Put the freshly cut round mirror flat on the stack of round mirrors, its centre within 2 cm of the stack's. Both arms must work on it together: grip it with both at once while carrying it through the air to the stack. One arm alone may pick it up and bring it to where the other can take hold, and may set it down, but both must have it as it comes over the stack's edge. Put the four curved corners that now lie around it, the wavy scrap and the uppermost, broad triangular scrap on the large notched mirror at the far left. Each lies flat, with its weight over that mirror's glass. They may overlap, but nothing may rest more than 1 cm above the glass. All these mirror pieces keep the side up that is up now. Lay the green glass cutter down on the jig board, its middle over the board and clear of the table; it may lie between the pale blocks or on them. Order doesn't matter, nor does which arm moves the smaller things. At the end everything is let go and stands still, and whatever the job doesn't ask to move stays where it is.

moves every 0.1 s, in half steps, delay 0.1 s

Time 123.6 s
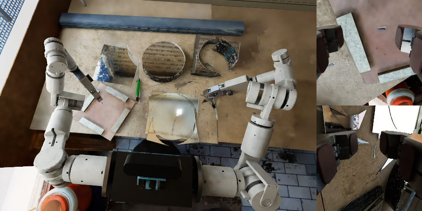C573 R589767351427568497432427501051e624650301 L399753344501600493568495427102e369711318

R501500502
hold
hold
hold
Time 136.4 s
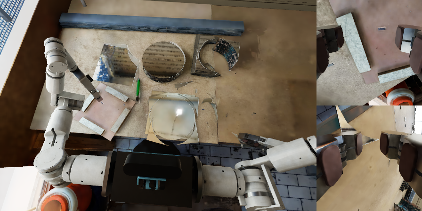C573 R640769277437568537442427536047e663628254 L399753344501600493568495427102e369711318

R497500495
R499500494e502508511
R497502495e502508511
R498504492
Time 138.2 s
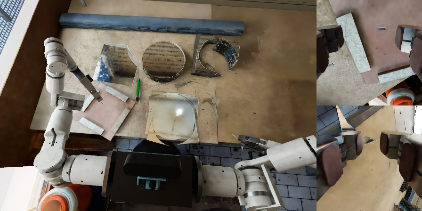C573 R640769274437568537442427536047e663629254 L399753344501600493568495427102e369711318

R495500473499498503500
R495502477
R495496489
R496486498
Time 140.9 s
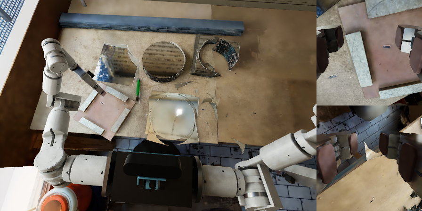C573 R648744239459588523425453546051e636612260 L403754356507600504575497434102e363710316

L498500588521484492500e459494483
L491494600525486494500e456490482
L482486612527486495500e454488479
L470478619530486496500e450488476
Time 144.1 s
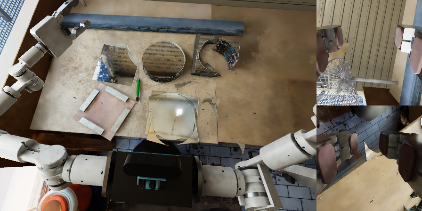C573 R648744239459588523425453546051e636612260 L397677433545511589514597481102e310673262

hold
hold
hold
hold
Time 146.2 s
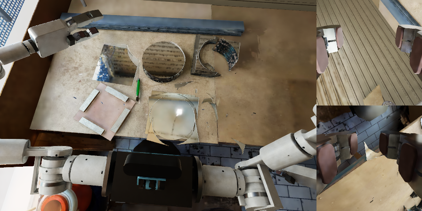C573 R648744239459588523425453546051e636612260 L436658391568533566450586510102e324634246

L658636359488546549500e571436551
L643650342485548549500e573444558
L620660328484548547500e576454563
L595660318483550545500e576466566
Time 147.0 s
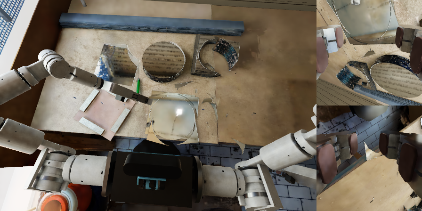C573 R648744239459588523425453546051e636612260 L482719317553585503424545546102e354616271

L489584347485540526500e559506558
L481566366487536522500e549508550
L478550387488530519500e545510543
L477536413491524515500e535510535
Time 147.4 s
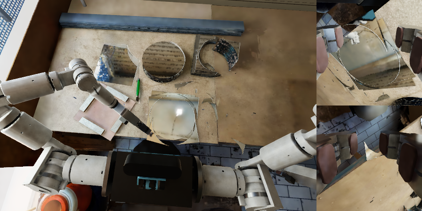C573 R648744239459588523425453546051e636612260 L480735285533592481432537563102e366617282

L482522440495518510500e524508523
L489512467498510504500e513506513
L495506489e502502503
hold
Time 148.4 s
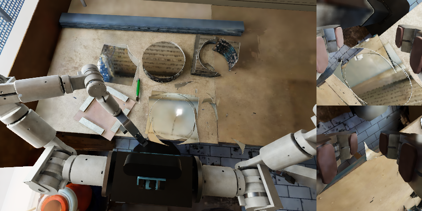C573 R648744239459588523425453546051e636612260 L478741273526593473438538569102e370621289

L560534498476504480500e497580579
L567546499473502475500e493602584
L566554500471498476500e491614581
L558560502473496479500e492618568
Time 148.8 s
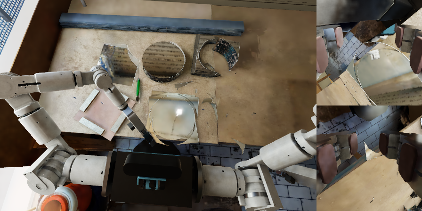C573 R648744239459588523425453546051e636612260 L491748273540581457448559562102e370638304

L546560502477496481500e493610554
L533552501483496487500e493588535
L518534498489496493500e495554519
L505514497e496520505
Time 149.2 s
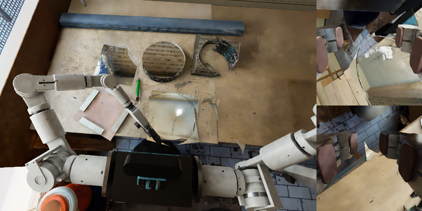C573 R648744239459588523425453546051e636612260 L500759274550568447455573551102e369658314

hold
hold
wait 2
L500502500500500500474
L500504500500500500474
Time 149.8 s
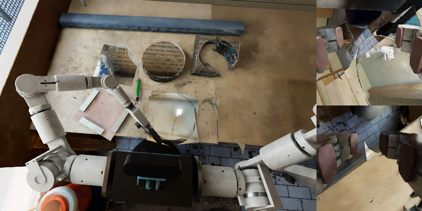C573 R648744239459588523425453546051e636612260 L501760274552567446455574550091e368660315

L500504500
L500504500
L500506500e493522504
L500506500e491526505
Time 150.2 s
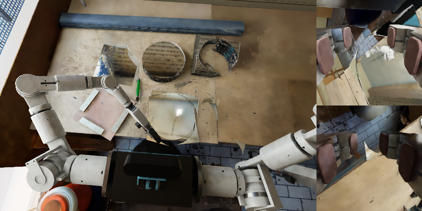C573 R648744239459588523425453546051e636612260 L501761274551567447455574550076e368661315

L502504499500500500475
L502504499500500500476
L500504500
L500504500
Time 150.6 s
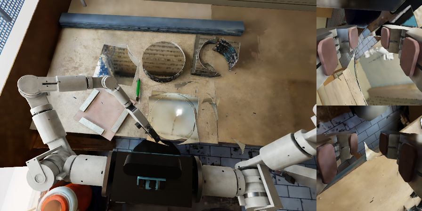C573 R648744239459588523425453546051e636612260 L501762274551567446455574550051e367664316

L501504502e492522502
L500506500e492526502
L502504499
L500504500
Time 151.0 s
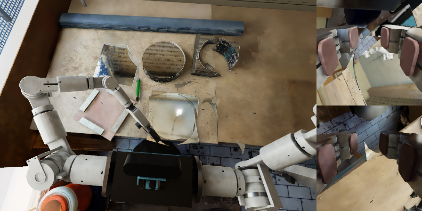C573 R648744239459588523425453546051e636612260 L501764274551567446455574550051e367667316

L500504500
L500506500
L500506500e494522501
L499504498e492526502
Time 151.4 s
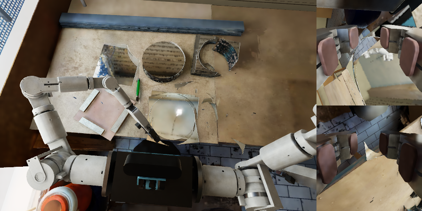C573 R648744239459588523425453546051e636612260 L501765274551567446455574550050e367668317

L502504499
L502506499
L500504500
L500504500
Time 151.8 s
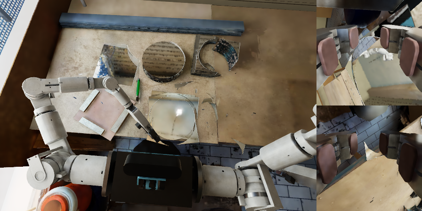C573 R648744239459588523425453546051e636612260 L501765274551567446455574550050e366672317

L500504500
L499504498e494522501
L500506500e494526501
L502504499
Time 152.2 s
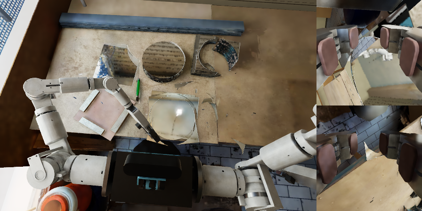C573 R648744239459588523425453546051e636612260 L501766274551567446455574550050e366674317

L500504500
L500500500
L500500500
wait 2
L500506500
L500512500
L488508503500504500500
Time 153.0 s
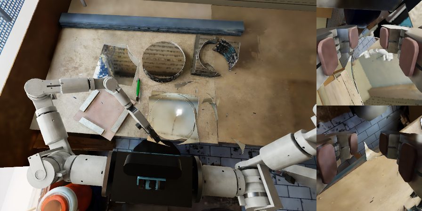C573 R648744239459588523425453546051e636612260 L501767274552567446456575550049e366675317

L477502505500510500500
L482502504500508500500
L480502503500508500500e501516502
L475500501500512500500e505516504
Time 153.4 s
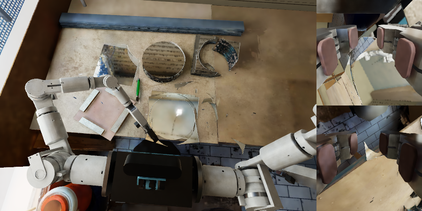C573 R648744239459588523425453546051e636612260 L497768275549567444459574553049e366677317

L475500501500514500500
L482500502500510500500
L484500500500510500500
L476500498500514500500
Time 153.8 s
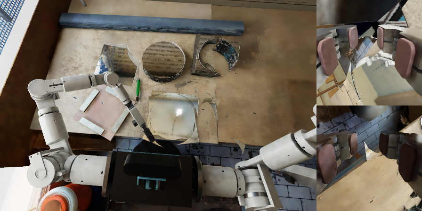C573 R648744239459588523425453546051e636612260 L492767275543567439464574556050e367678318

L475500497500514500500
L478500499501512502500
L480502498501512502500
L490494499500506500500
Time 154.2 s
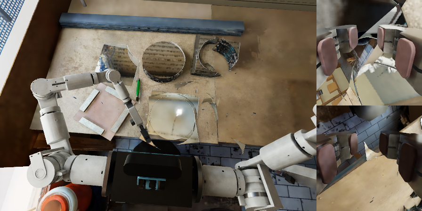C573 R648744239459588523425453546051e636612260 L487767274537567435470574560050e370678319

L498486501
L499476503
L498468504
L463456516510500505500
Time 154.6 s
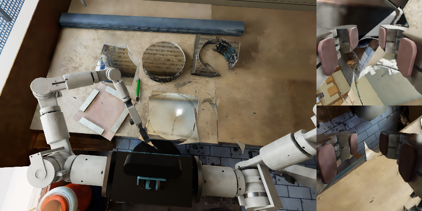C573 R648744239459588523425453546051e636612260 L486765274535567435471574560051e370675319

L431446528523500511500
L422440534526500512500
L422438534526502512500
L420440535527500514500
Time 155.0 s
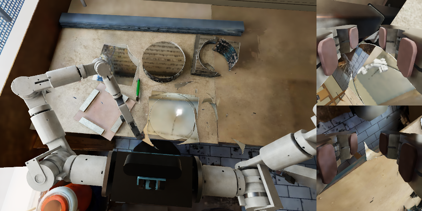C573 R648744239459588523425453546051e636612260 L471753280529579445465562570051e363661313

L422440534527500514500
L458464519516500507500
L493490507
hold
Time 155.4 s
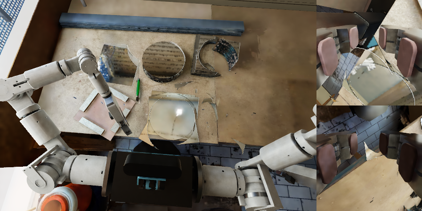C573 R648744239459588523425453546051e636612260 L459743284523588458461548579051e357649305

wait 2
L501502497e498504501
L503504493496502498500e496512505
L505506485494504494500e494524509
L508510479494504494500e489534509
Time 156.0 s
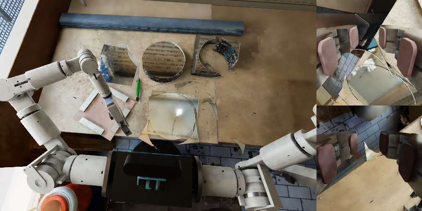C573 R648744239459588523425453546051e636612260 L459744283523587456462550578051e357651306

L509512473490504492500e488544512
L511512468489504490500e484554512
L514512461488504488500e484564512
L515514456484504486500e481574511
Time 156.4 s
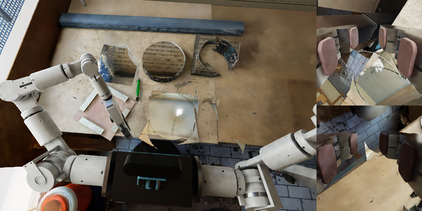C573 R648744239459588523425453546051e636612260 L462747277527582450468557576051e354662308

L516514453483504484500e479584508
L516512450482504483500e478590502
L515510448481502484500e476596496
L514508447480500482500e473600486
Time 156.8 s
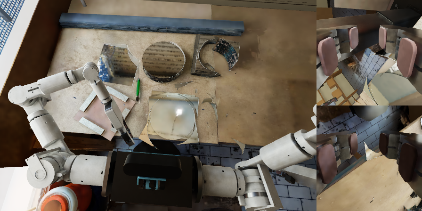C573 R648744239459588523425453546051e636612260 L465749267535571439478569568051e349680309

L514506447480498479500e468604475
L514504449481496481500e469606465
L514502449480494482500e471604457
L510502452479492480500e468602444
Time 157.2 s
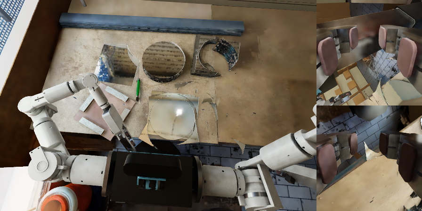C573 R648744239459588523425453546051e636612260 L468750256545556431488581557051e343702303

L507502454480490482500e465598432
L505500459481488484500e467590424
L504502460482486485500e467580415
L500504462481484488500e466570406
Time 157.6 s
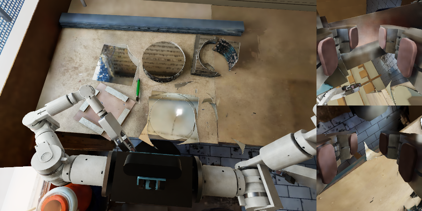C573 R648744239459588523425453546051e636612260 L470750247558539428495589545050e336721288

L495506465479484489500e466558399
L493508469481482493500e468546393
L488510470484482496500e468534391
L486512469484482496500e468520391
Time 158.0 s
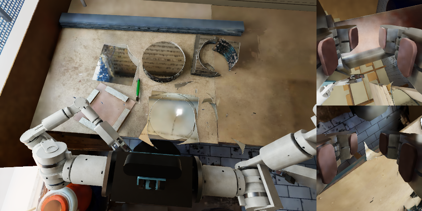C573 R648744239459588523425453546051e636612260 L469752241569525432497595532050e328733266

L483516468484482500500e469506392
L477518467483484503500e471492396
L476520468484484505500e473482402
L473522467486484508500e473470406
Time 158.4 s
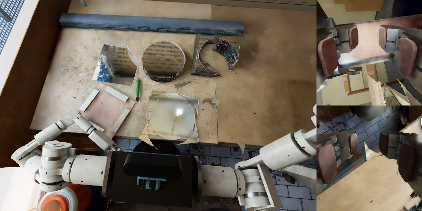C573 R648744239459588523425453546051e636612260 L465755234577518439493598520050e322734244

L471520464488488507500e476462414
L470520462487490510500e480458425
L467520462488490512500e481450430
L465518463490492511500e481446439
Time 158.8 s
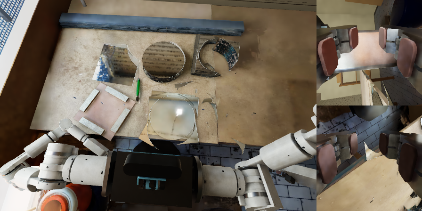C573 R648744239459588523425453546051e636612260 L458760227581519445485598511050e317726226

L466516460490494511500e484446451
L467514462490496511500e487446459
L468512463490498511500e487448468
L469510465492498510500e489448474
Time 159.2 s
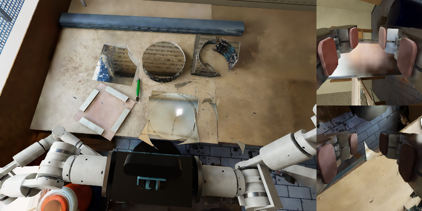C573 R648744239459588523425453546051e636612260 L451763219582522447476597504050e313714216

L472508466494498509500e491450477
L474506469494500509500e492458484
L477504474494500509500e495464491
L482504478495500508500e496470493
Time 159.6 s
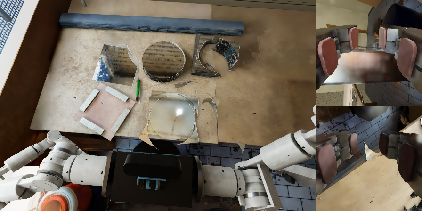C573 R648744239459588523425453546051e636612260 L445765213581525447470595499050e312705212

L484504482e496478498
L490502487498502501500e497484499
L495500491e498494501
Le499496498
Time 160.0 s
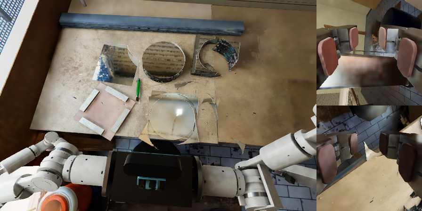C573 R648744239459588523425453546051e636612260 L443766209580526446467594498050e311700211

hold
hold
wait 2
L513504513502494499500e502508492
L549514550505482490500e516536472
